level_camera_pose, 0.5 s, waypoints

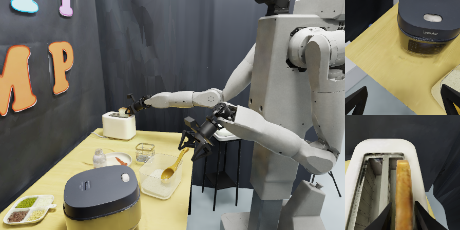R -325 538 1540, -80 50 33, 37 0 93, 26. L 55 432 762, -68 64 -36, -48 -1 88, 89. Base. Head 0 56. Camera 725, 0 34 94, 100 0 0
R419634635420550533537500593026 L514608441432564464452499588089 B500500500 E500500

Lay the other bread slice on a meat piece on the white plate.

R419634635420549533538499593007 L514608441432563464453499588089
